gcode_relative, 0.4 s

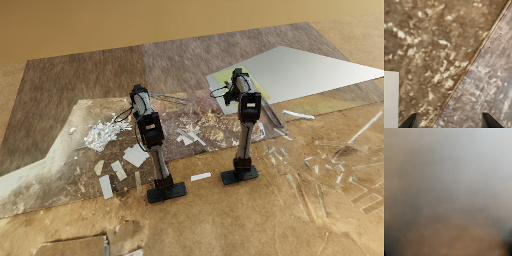R 437 -304 106, 22 -1 -98, 12 -99 3, 78. L 393 244 129, 12 6 -99, 47 -88 0, 40. Camera -450 184 1130, 58 -15 -80, -24 -97 0

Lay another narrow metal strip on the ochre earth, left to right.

T1 G91 G1 X23.1 Y-36.8 Z-2.7 A0.0 B-1.0 C-4.4 S72.6
T2 G91 G1 X-8.9 Y-46.1 Z3.6 A-0.9 B1.1 C1.8 S40.5
